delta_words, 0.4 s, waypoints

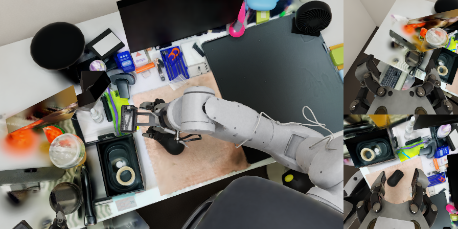R -73 989 230, -56 83 9, 3 -8 100, 71. L -335 931 -43, -57 57 59, 73 2 68, 121. Camera 1162, 0 97 25, 100 0 0

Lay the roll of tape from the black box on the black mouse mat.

R left 35 down 12 near 66 ccw 17 tipright 12 close 30
